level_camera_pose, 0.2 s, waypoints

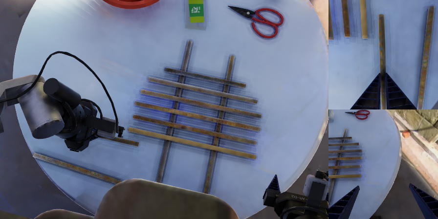R 316 1012 42, 15 71 69, 98 0 -21, 103. L -179 1101 170, 31 95 -8, -22 -1 -97, 11. Camera 1143, 0 98 21, 100 0 0
R579753260515571569598500479103 L455775293531595492478499403011

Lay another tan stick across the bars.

L456773293532594493477500403000
